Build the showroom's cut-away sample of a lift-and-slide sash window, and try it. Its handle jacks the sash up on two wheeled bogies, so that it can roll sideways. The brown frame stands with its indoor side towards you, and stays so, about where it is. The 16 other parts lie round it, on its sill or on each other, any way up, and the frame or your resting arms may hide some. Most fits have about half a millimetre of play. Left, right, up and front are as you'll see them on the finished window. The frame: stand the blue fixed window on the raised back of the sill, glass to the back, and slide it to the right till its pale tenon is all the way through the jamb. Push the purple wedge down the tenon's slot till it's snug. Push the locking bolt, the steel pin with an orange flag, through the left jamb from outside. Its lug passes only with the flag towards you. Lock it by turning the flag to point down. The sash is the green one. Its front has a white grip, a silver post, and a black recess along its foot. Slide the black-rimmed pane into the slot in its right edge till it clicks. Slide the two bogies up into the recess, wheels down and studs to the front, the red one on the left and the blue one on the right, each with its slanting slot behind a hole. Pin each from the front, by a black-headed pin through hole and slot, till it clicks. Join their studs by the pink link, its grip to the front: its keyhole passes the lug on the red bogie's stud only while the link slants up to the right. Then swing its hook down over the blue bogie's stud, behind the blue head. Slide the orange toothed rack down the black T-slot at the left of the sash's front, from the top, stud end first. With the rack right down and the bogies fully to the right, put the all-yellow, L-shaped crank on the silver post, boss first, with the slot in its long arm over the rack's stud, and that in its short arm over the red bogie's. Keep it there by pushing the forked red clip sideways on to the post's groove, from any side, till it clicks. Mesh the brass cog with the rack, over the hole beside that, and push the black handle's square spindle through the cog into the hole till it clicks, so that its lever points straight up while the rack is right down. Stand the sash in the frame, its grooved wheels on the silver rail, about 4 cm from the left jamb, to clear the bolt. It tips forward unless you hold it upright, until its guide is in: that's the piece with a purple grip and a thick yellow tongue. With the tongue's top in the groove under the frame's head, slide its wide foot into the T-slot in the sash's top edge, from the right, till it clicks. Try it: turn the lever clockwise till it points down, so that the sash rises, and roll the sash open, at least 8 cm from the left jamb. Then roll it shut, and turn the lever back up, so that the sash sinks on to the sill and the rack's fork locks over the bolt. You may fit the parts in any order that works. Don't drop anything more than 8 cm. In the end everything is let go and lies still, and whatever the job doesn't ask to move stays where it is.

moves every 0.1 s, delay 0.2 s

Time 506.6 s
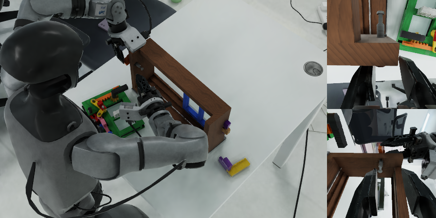C557 R482724426461508592497400508032e514688353 L474729447520596482425503434031e426666436

L500502501516502486490
L500502501516502485490
L500502501516501485490
L500502501516501485490
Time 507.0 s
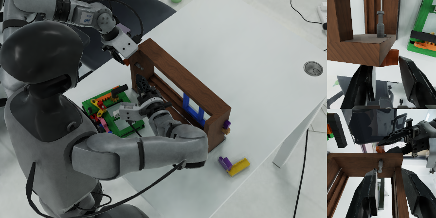C557 R482724426461508592497400508032e514688353 L474730447538592499428529436031e417665436

L501502501517501485490
L501502501517502485490
L501501502517501485490e485514500
L501501502517501485490e487515500
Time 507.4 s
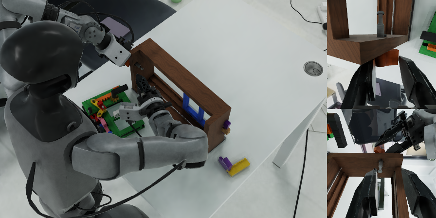C557 R482724426461508592497400508032e514688353 L475730447555582513437552442031e410666435

L501500503518501485490
L501500502518502485490
L501500502518502485490
L500500502518501485490
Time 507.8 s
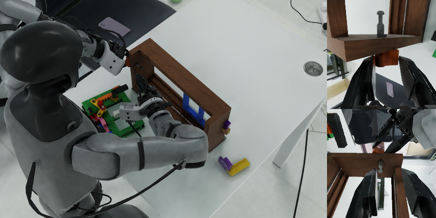C557 R482724426461508592497400508032e514688353 L475730448570567526449572453031e407671435

L500500502518501485490
L499500501517501485490
L499499501517501485490
L499499501518501485490
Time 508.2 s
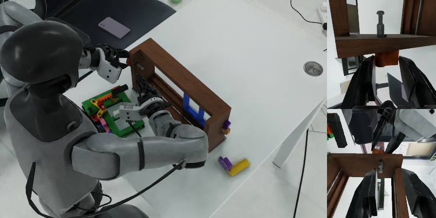C557 R482724426461508592497400508032e514688353 L476730449581546537465588467032e407676436

L499499501518501485490
L499499501518501485490
L499499501512501491490
L498499500507501497490
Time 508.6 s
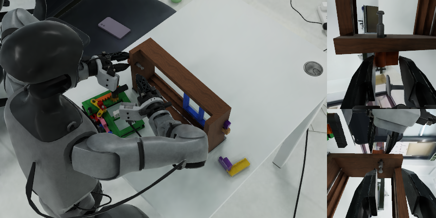C557 R482724426461508592497400508032e514688353 L476730449588522543484597483032e410682438

L498500498503502500490e495504499
L498500497503502500490
L498500497503502501490
L498500497503502501490
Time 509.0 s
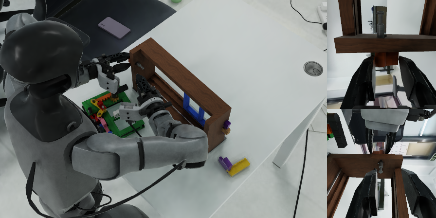C557 R482724426461508592497400508032e514688353 L477730450589514544490599488032e412686438

L498500497
L498501498
L498501498
L498501499
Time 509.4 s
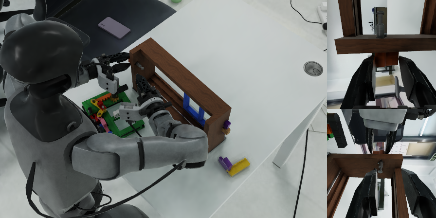C557 R482724426461508592497400508032e514688353 L477730449589513543490599491032e411686438

hold
hold
hold
L500501500499499500514
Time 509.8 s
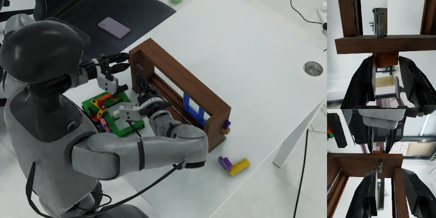C557 R482724426461508592497400508032e514688353 L476730449589513543490599492031e411686438

L500501500499499500511
L494501498499499501507
L488502496
L488502496
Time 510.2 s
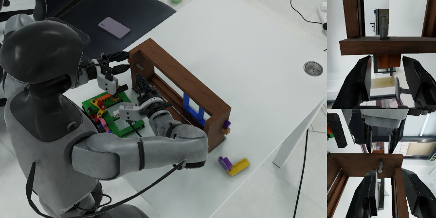C557 R482724426461508592497400508032e514688353 L477729448590511542492599491042e410686437

L490502495
L491502496
L490502496
L491502496
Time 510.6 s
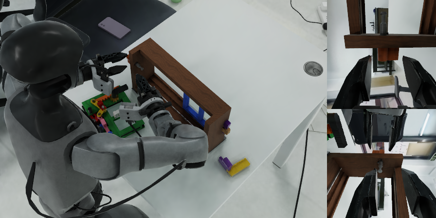C557 R482724426461508592497400508032e514688353 L473729447590512543491599491042e408685437

L491502496
L491502496
L493503497
L495503498
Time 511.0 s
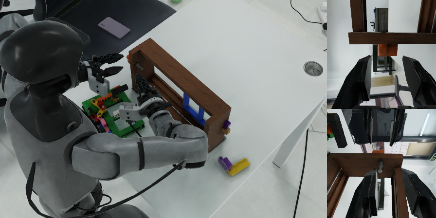C557 R482724426461508592497400508032e514688353 L470728446590512543492599491042e406685437

L497503499
L498503500
L498503501
L498504501
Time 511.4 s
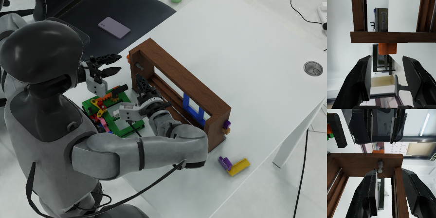C557 R482724426461508592497400508032e514688353 L469728445590512543491599491042e405685436

L498503501
L499503501
hold
hold
hold
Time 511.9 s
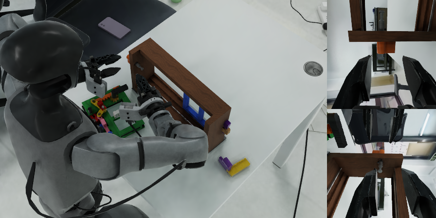C557 R482724426461508592497400508032e514688353 L469729445589513543490599491042e405684436

hold
R503496505498505503500 L486496504498501503521
R506492510495510506500 L473491509495502505521
R507491511495511507500 L473490506495503504511
R511490511494512508500 L478498496489506507500
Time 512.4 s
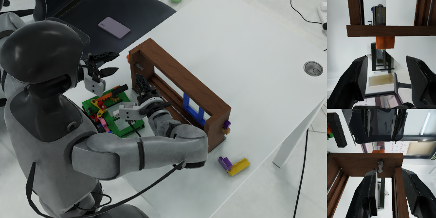C557 R483724427463509592498400509032e514688353 L466728448588515544488599490057e402682435

R513488511493513509500 L479501494485507511500
R514487509492513509500 L480501493484507514500
R513488506493512509500 L486505487482509515500
R512490503494509508500 L491505486483509515500
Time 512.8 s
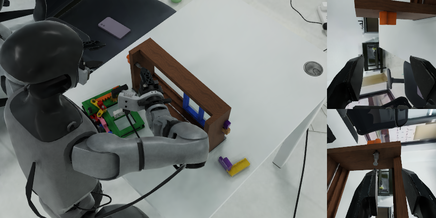C557 R486722430474513596509402516032e514687353 L457725451587526541480596482062e390674427

R510491502494508507500 L492504487483508514500
R510491501495506506500 L495504487483507514500
R509491500495506506500 L496504488484506514500e501494499
R509492498495505506500 L498504488484506513500e504494504
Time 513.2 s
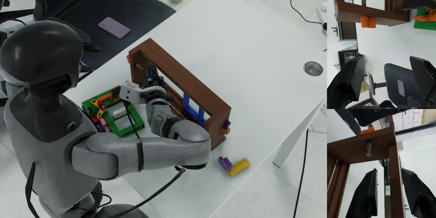C557 R491719430486520597522405523032e515684351 L451728446581553524456583465062e383672418

R507492497494505507500 L500503489485506513500
R508492496494505507500 L504500490486505512500
R508491495494505507500 L503503488485504513500
R509491492493505508500e502494485 L504505487484504513500
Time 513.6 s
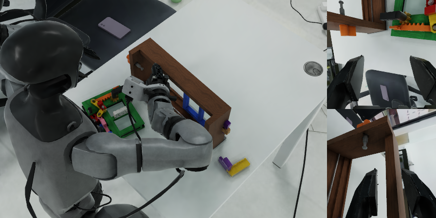C557 R494717429491526596531409528032e516682348 L449731441570571506438564455062e384670419

R508491490492504509500e502493484 L505507487484504514500
R508491486491504510500 L508508486485504514500
R507492482490504510500 L509508486485503514500
R502493488494502507500 L512509485485503514500
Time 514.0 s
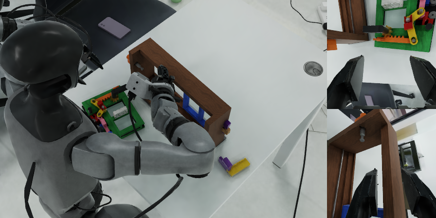C557 R498716425494535593542416534032e516679344 L450734435555583487424542450062e388672424

R498495496498500504500 L515510484485502514500
R497496501 L518510484487502512500
R499496502 L519509486488501511500
R499496502 L520507490491500508500
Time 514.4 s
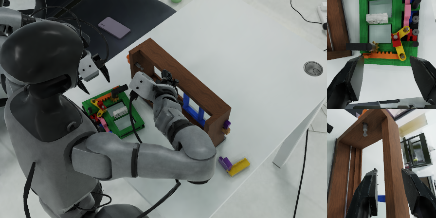C557 R499715421494542591549422539032e516676339 L454739427536587468415518451062e397674432

R500496502 L519505493493499506500
R500497501 L517502495496499503500
L515501497498498501500
L514500498e508507503
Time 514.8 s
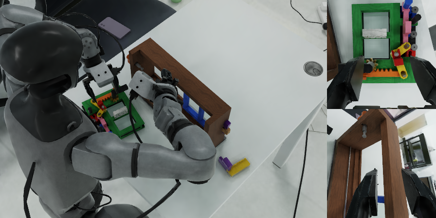C557 R499714421494541591549422539032e516676339 L459743422525587458412502452062e407678437

L513499499e506507502
L512498500500499498500
L512496501
L510498500
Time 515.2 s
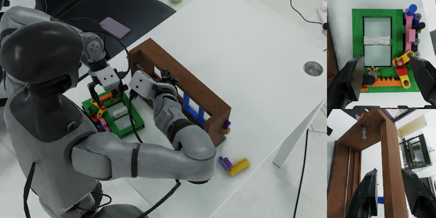C557 R499714421494541591549422539032e516675339 L462745420523587456413499451062e410680438

L509498500
L509498500
L509498500
L508497501
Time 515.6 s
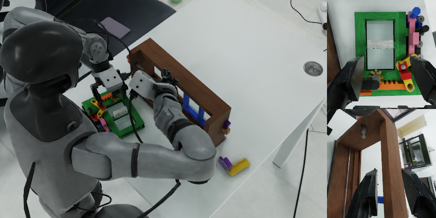C557 R499714421494541591549422538032e516675339 L464745419523587456412499452062e412681438

L506496501
L505496502
L505496502
L505496502
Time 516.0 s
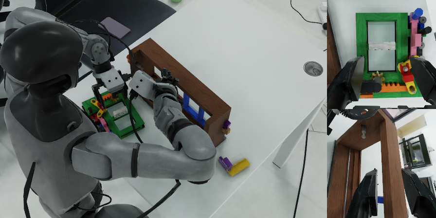C557 R499714421494541591549422538032e516675339 L464746419523587457412499452062e413681438

L504496501
L503497500
L502498500
hold
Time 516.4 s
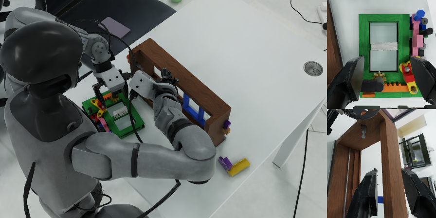C557 R499714421494541591549422538032e516675339 L465745419524587457413500451062e413681438

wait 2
L502507497
L504513494
L504516493
L502515496
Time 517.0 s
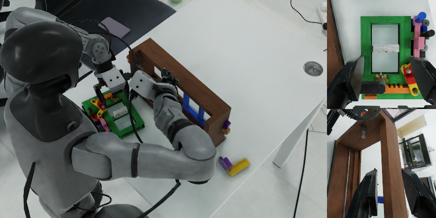C557 R499714421494541591549422538032e516675339 L467746418525586456413501451062e414681438

L501513497
L500511498
L500510498
L500509498
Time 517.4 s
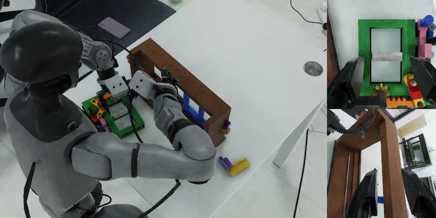C557 R499714421494541591549422538032e516675339 L468750416526586456413501451062e416684438

L500510497
L499508498
L498507499
L498506500
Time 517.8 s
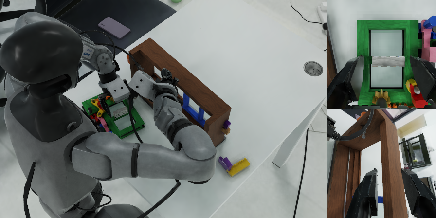C557 R499714421494541591549422538032e516675339 L469752415526586456413501451062e418685438

L498505499
L498503500
L498503500500500502460
L498503499500500502460
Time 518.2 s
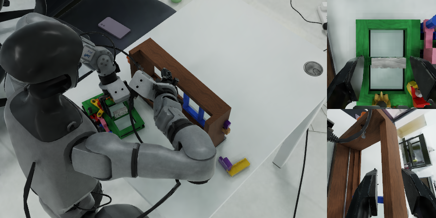C557 R499714421494541591549422538032e516675339 L469753415526586456413501450062e418686438

L498503500500500501460
L499502501501500501460
L499502501500500501460
L499502500500500501460
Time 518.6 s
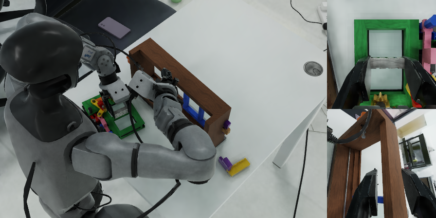C557 R499714421494541591549422538032e516675339 L469753414525586456413500451042e418686438

L499502500
L499502500
L499502500
L499502500
L499502500
L499502500
L499502500
L498502500
L499502500
L499502500
L498502500
L498502500
L499502500
R510493498502502499500 L499489500
R521486496503505497500 L499476500
R516487497503504498500 L506472496503500495490
R506494500 L517473488505501488490
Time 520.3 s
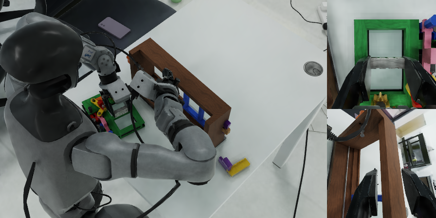C557 R501713421496540591549421537032e516675338 L468752416525587458413500450042e418685438

L519479488509500484490
L517482493511499483490
L513485495510500484490
L513487495510501485490
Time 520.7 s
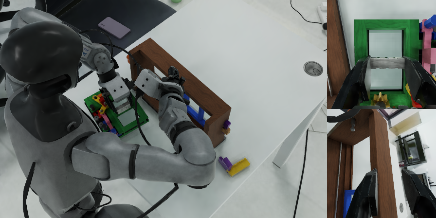C557 R504710420498538592549420534032e515674336 L472746414535587465415514449042e416682438

L512488496509501486490
L510489496509500486490
L509489497508500487490
L509489497508501488490
